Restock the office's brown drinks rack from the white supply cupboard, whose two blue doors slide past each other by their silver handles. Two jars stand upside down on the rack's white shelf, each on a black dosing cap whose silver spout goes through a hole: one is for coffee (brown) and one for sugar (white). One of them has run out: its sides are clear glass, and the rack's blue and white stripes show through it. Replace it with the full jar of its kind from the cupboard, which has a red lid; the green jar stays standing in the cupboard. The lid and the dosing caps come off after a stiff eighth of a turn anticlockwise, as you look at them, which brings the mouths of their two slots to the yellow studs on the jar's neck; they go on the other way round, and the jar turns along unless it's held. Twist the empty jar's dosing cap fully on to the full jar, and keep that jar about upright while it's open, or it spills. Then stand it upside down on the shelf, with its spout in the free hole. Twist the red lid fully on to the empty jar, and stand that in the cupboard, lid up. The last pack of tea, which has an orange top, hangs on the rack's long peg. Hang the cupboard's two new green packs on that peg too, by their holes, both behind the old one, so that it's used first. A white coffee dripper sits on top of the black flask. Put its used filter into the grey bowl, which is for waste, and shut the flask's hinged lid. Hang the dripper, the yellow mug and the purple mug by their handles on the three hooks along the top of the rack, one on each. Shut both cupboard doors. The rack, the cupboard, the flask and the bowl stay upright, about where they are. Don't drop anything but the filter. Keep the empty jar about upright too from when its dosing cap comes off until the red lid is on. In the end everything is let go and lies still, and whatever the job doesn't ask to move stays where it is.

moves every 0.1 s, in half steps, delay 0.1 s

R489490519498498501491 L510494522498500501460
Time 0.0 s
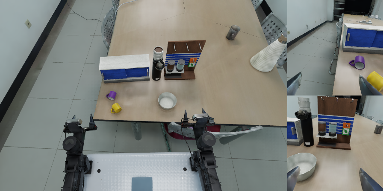C560 R566693338496503600600497504088 L414695332493506600600497507088

R477480537498498501491 L520488546496500501460
R459448564501496502494 L530472583501498502460
R450422585505498503500 L533458611506498500473
R445416597505498503500 L533468626508498500485
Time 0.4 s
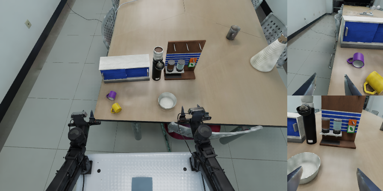C560 R558690349493511599600496508080 L419697346494517598600499506032

R445422597503498503500 L529480629510498499495
R442430596501496504500 L527498627506498498500
R442434594499494504500 L526504625
R441436592497494503500 L524514624504498499500
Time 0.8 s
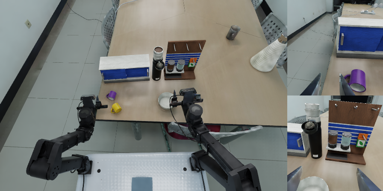C560 R547678368489512599599497511080 L425699371494517598600500507028

R439438592495494503500 L521522623502500499500
R439444592492494502500 L518524619
R441446592492496502500 L517524615500500500500
R441446590492494502500 L508510601
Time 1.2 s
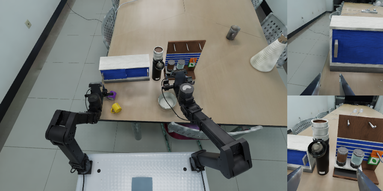C560 R536666386485516598599498515080 L429705394493518598600500507028

R439446590492494502500 L500500587
R443456589492494500500 L495498561
R446464586492494500500 L498502542
R463490565494496502500 L499502521
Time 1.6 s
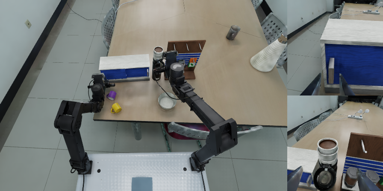C560 R525658404483520596598499518080 L429705407493518598600500508028

R479506547 L500500508
R490506523 L524498504
R496496509 L549498504
R500486500 L586496507
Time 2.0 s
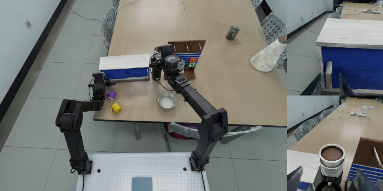C560 R522660410482523596598499519080 L432706408493518598600501507028

R500488500 L610496509
R498488501 L630496508
R498488499 L630496508
R498490499 L616496507501502496500
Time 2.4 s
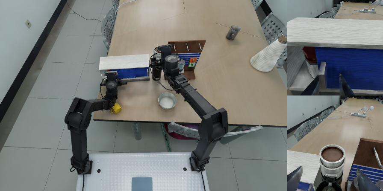C560 R522660410482522596598499519080 L453706410492518598600502508028

R500492500 L607496505
R500492500 L573498504
R500494500 L548498502
L521498503
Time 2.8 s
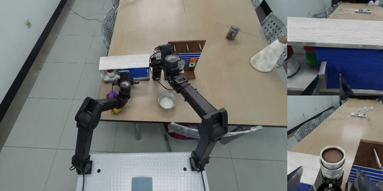C560 R522659410481522596598500519080 L467705411491518598600501509028

L519498501
L507498494499508498500
L493498489499508498500
L494496491501506498500
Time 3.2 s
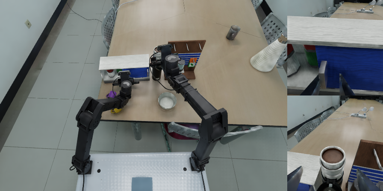C560 R522659410481522596598500519080 L467708409492520598600502508028

L496484499
L499482471
L499486440
L503484454
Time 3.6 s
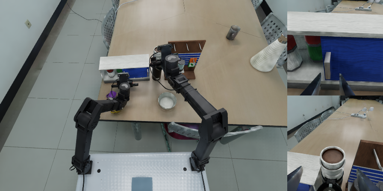C560 R522659410481521596598500519080 L466708404493520598600502507028

L500482485
L496486501
L496488501
L496488501
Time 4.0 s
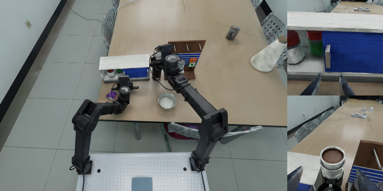C560 R522659410481521596598500519080 L466707402493519598600501506028

L496488501
L498490501
L498494501
hold
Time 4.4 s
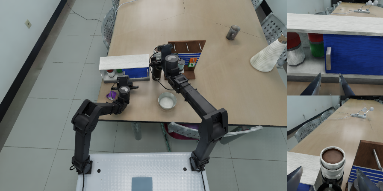C560 R522659410481521596598500519080 L466706402493518598600500507028

hold
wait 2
R498508509 L490498484486504504536
R499518519 L480498470472508505536
R495526536 L461500446449512509523
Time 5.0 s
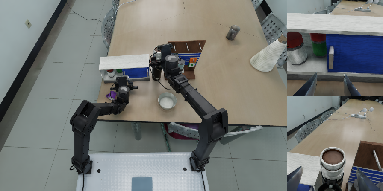C560 R521658411481520596598500520080 L464703399494523597600501506059

R494534547 L452510428431516512505
R490528550 L444516413419518515500
R488520551 L445522407417518515500
R492516541 L444522403415518516500
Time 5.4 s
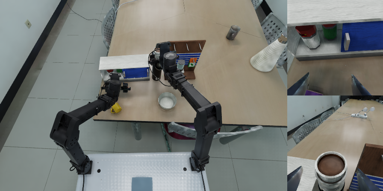C560 R520662421481520596598501519080 L454701387500560580600508495063

R493518531 L443520399415518516500
R496518516 L448526410423518514500
R498516507 L455536421433516511500
R499516502 L476550455456512507500
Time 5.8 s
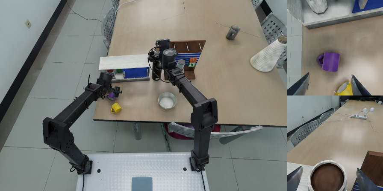C560 R520663424482520596598501519080 L443702373499588547598510483063

R499514502 L491558482476508504500
R498516501 L501538498490506503500
R498516501 L504518499
R498512501 L503506497
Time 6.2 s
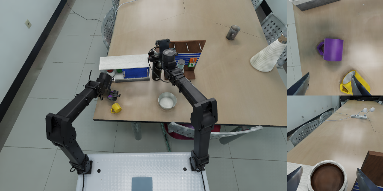C560 R520663424482520596598501519080 L442709371499592538597510480063

R498510501 L501506498
R500506500 L501506498
L501506498
L501506498
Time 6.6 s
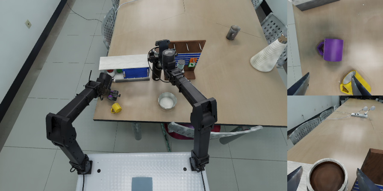C560 R520664425482521596598500519080 L442709371499592538597510479063

L501504498
hold
hold
hold
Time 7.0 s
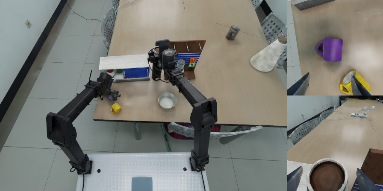C560 R520664425482521596598500519080 L442709371499593537597510479063

R496500499500500500470 L501514502
R494500500500500500470 L500526508
R496500499500500500482 L500548516501502502500
R498500501500500500494 L501560520
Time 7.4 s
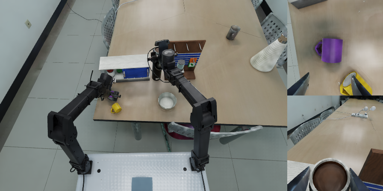C560 R520664424481521596598500519057 L443714372499593537597510478063

R498480501500500500494 L500558523
R499460502500500500494 L498552525
R499442502502500499504 L498538523
R501436502 L498530517
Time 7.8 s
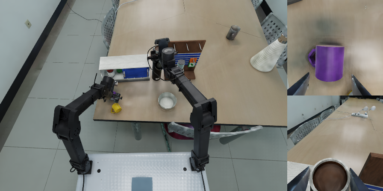C560 R519659425481521596598500519057 L442724375498593536597511478063

R500464500 L501514510
R500488500 L500506506
R504498483
R507492465
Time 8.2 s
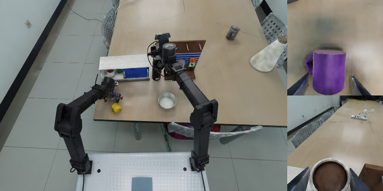C560 R520656424481523596598499519057 L442726376498593537597511478063

R515480430501498502500
R521464406501496502500
R528476392496492501500
R529498387491488498490
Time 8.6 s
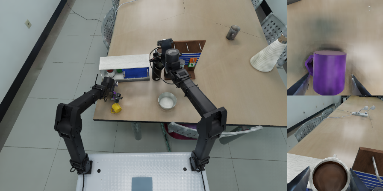C560 R523654408479525594598499522057 L442726377498593537597511478063

R527544396489486497490
R525572407489486497504
R522588418491486496500
R522586424493488498500
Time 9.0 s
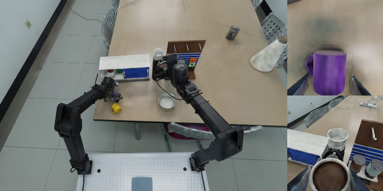C560 R528668388471536589595499531057 L442726377498593537597511478063

R518588433496490499500
R516592440498490499500
R515598447498492501500
R514600449500492500500
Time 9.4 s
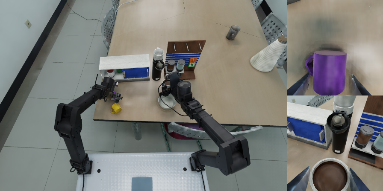C560 R532688375467542584593500537057 L442726377498593537597511478063

R509590465502494501500
R505582478502494501500
R500556494505498503500
R499538502507498502500
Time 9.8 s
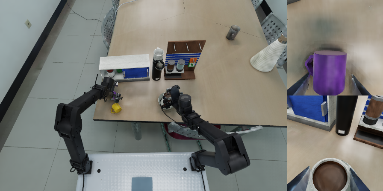C560 R533707368464545582592500540057 L442726377498593537597511478063

R500510506507500502500
R500496506
R499492504
R499494504
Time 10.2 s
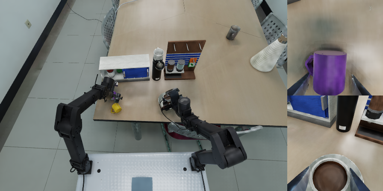C560 R533709368464543583592500540057 L442726377498593537597511478063

R499494504
R499494504
R501496502
hold
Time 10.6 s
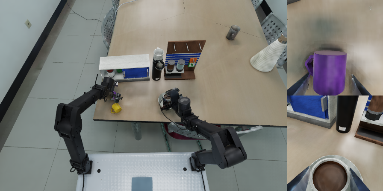C560 R533709369464542583592500540057 L442726377498593537597511478063

hold
hold
hold
R500498500500500500521 L500500500500500500470
R498500501500500500521 L500500500500500500470
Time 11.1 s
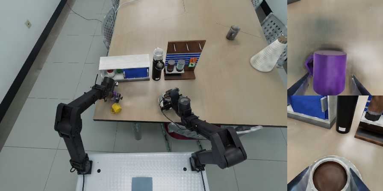C560 R533708369464542583592500540062 L442726377498593537597511478052

R500500500500500500514 L500500500500500500481
L500500500500500500488
L500500500500500500488
L500500500500500500488
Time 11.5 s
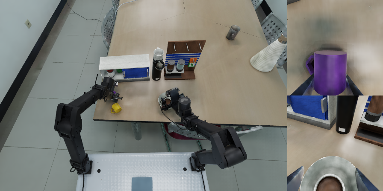C560 R533708369464541583592500540076 L442726377498593537597511478046

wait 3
R507476488 L499490498
R513452478 L501480496
R518438473 L500460494
R519444468500500500500 L500438492
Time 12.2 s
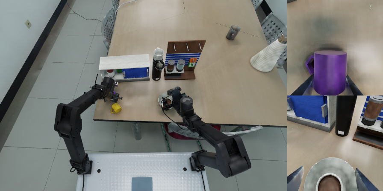C560 R535700366464540584592500540076 L442724376498593536597511478046

R511472479 L506426492
R504494491 L512428489500496500490
R501506498 L553456490500484500490
L592480495500472500490
